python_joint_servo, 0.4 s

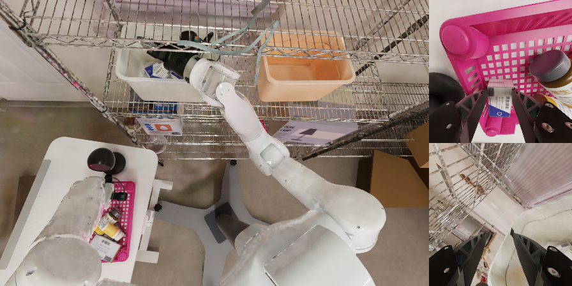R joints -41 -88 72 -87 77 28 -36, 678 -2 420, 91 41 -5, 23 -61 -76, 48. L joints 150 61 -91 -90 -23 -5 -23, 438 394 31, 14 20 -97, -80 61 1, 42. Camera 225 91 876, 21 -22 -95, -52 -85 8
right.servo_j([-0.719, -1.536, 1.259, -1.512, 1.344, 0.494, -0.636])
right.gripper.move(0.048)
left.servo_j([2.615, 1.069, -1.587, -1.574, -0.403, -0.095, -0.407])
left.gripper.move(0.042)

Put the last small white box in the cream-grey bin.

right.servo_j([-0.740, -1.555, 1.220, -1.571, 1.295, 0.459, -0.687])
right.gripper.move(0.049)
left.servo_j([2.580, 1.068, -1.577, -1.594, -0.404, -0.103, -0.420])
left.gripper.move(0.000)
